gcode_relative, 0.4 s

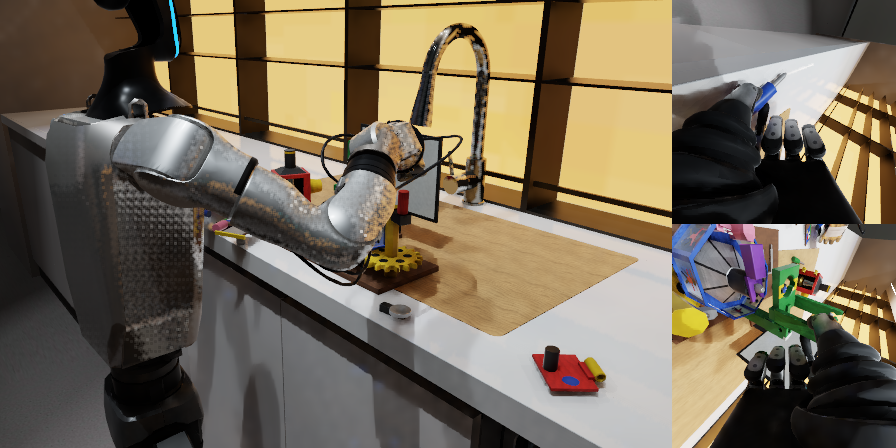R 386 -25 181, -5 94 -35, -100 -2 7, 17, tips -5 -80 140, -4 -112 142, 3 -82 91, 19 -84 92, 32 -91 85. L 280 394 9, -15 57 -81, 95 32 5, 13, tips -1 88 135, -1 117 138, 6 89 85, 19 95 84, 32 100 78. Camera -221 -670 378, 60 73 -33, 77 -64 0

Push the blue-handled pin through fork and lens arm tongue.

T1 G91 G1 X0.0 Y0.0 Z0.0 A0.0 B0.0 C0.0 S0.0
T2 G91 G1 X-0.1 Y0.5 Z0.1 A0.2 B-0.1 C0.1 S0.0
